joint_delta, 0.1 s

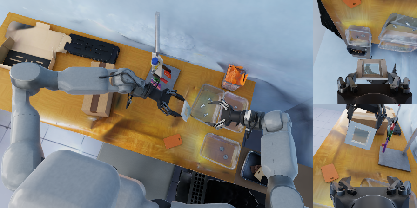R joints 54 21 -116 75 61 31 -68, 461 -305 170, 4 77 -63, 98 8 17, 89. L joints -19 -59 70 -95 104 -11 -25, 426 -194 236, -5 -91 -41, 99 2 -16, 74. Camera 123 -169 1282, 26 9 -96, 31 -95 0

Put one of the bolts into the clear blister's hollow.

R511556511510358480545501 L519560490466385435528459
